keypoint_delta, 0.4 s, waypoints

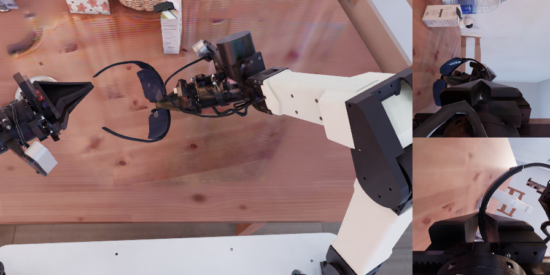R -36 612 325, -88 47 -3, -42 -83 -37, 8. L -154 502 294, 79 6 61, 4 -100 4, 0. Camera 725, 8 92 39, 100 -8 0

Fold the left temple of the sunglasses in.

R518496482478455498490463509 L532491549525492457526492458
